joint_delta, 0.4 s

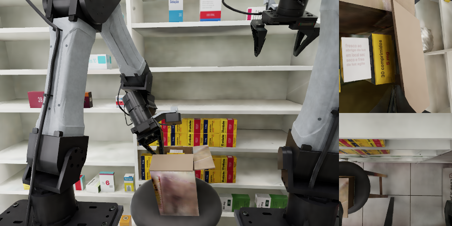R joints -13 78 98 -85 -7 -12, 274 -252 401, 44 2 -90, 2 -100 -1, 98. L joints -16 108 60 -65 36 78, 195 49 136, -46 -48 -75, -87 8 48, 3. Camera -278 -8 368, 97 6 -24, 6 -100 -1

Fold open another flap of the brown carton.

L495467494461504494500
